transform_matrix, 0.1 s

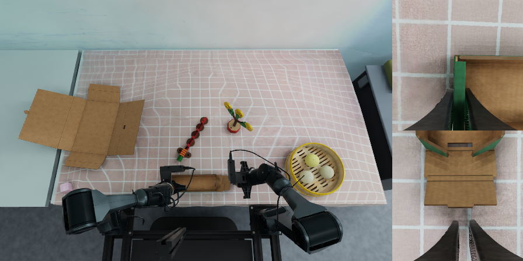R 144 -185 22, 1 36 -93, 100 2 2, 8. L 129 93 20, 26 -1 -97, 1 -100 2, 9. Camera 6 -21 1016, 35 0 -94, 0 -100 0
right matrix: -0.031 0.999 0.013 0.144 0.933 0.025 0.358 -0.185 0.358 0.023 -0.934 0.022; gripper: 0.008
left matrix: 0.965 0.014 0.260 0.129 0.018 -1.000 -0.012 0.093 0.260 0.016 -0.965 0.020; gripper: 0.009

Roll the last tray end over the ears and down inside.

right matrix: -0.017 1.000 -0.002 0.140 0.924 0.017 0.383 -0.170 0.383 0.004 -0.924 0.014; gripper: 0.009
left gripper: 0.000
